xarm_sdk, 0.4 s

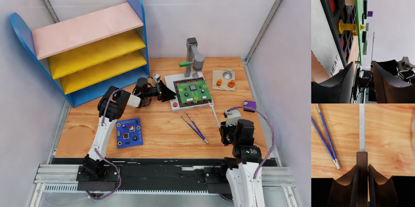R 179 -296 107, 75 13 -65, 17 -99 0, 16. L 421 -66 73, 18 -98 -9, 1 -9 100, 31. Camera -180 -12 966, 52 4 -85, 2 -100 -4
right.set_servo_cartesian([178.8, -296.2, 106.6, 179.8, -49.7, 9.8])
right.set_gripper_position(151)
left.set_servo_cartesian([420.8, -66.3, 72.9, 95.1, -0.4, 10.2])
left.set_gripper_position(291)

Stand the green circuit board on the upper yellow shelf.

right.set_gripper_position(0)
left.set_servo_cartesian([420.1, -67.3, 68.2, 96.2, 0.7, 10.2])
left.set_gripper_position(288)
